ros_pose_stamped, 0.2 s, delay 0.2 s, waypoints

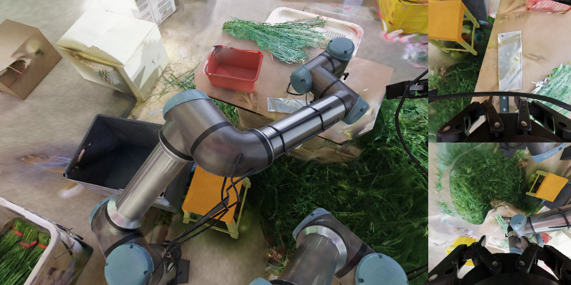R 371 -357 423, 49 0 -87, -2 100 -2, 88. L 594 -268 36, 0 0 -100, 99 -14 0, 55. Camera -2 3 935, 44 12 -89, 5 -99 -11
right_pose: {position: {x: 0.3711, y: -0.3566, z: 0.4232}, orientation: {x: -0.014, y: 0.967, z: -0.005, w: 0.254}}
right_gripper: {position: 0.0876}
left_pose: {position: {x: 0.5942, y: -0.2676, z: 0.0362}, orientation: {x: -0.755, y: -0.656, z: -0.002, w: 0.002}}
left_gripper: {position: 0.0550}

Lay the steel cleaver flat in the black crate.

left_pose: {position: {x: 0.5939, y: -0.2663, z: 0.0221}, orientation: {x: -0.755, y: -0.655, z: -0.001, w: 0.002}}
left_gripper: {position: 0.0152}
